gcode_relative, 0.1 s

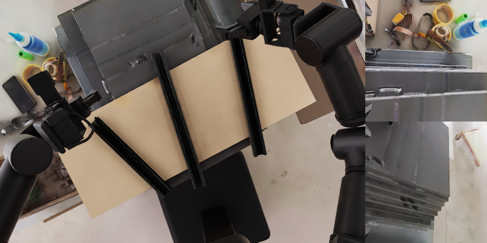R 641 -241 101, 55 49 -68, 42 -86 -29, 107. L 558 251 82, 38 6 -92, 15 -99 0, 107. Camera 401 -39 910, 0 2 -100, -33 -94 -2

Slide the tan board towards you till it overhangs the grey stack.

T1 G91 G1 X1.3 Y-7.9 Z-5.6 A-3.2 B1.6 C-2.0 S106.6
